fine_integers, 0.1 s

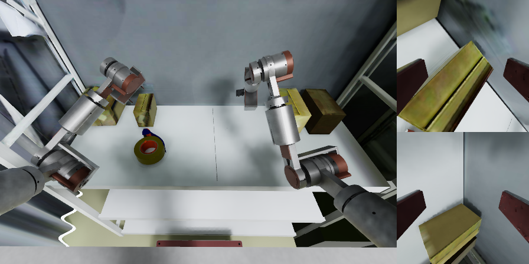R 710 -225 179, 62 -22 -75, 77 -1 64, 84. L 764 311 156, 61 8 -79, 64 -63 44, 84. Base. Head 0 48. Camera 63 3 660, 67 0 -75, 0 -100 0
70978,-22483,17887,18289,16634,4414,8378,76386,31139,15591,24967,12290,9129,8364,0,0,0,-1,8371

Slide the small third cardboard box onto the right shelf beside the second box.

70973,-22464,17881,18287,16642,4418,8400,76189,32548,15913,23069,14143,8146,8392,0,0,3,2,8363
